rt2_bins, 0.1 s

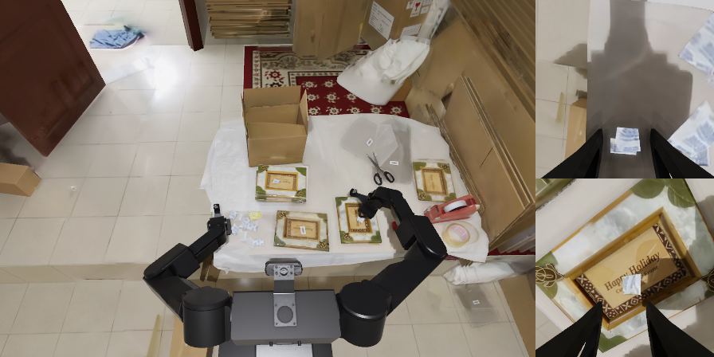R 492 -397 89, 8 15 -98, 82 -58 -2, 40. L 446 248 13, 24 6 -97, 17 -99 -2, 42. Camera -151 50 1344, 55 -1 -83, -2 -100 0

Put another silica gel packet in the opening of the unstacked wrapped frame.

0 129 128 129 128 127 127 152 128 128 128 128 128 128 146
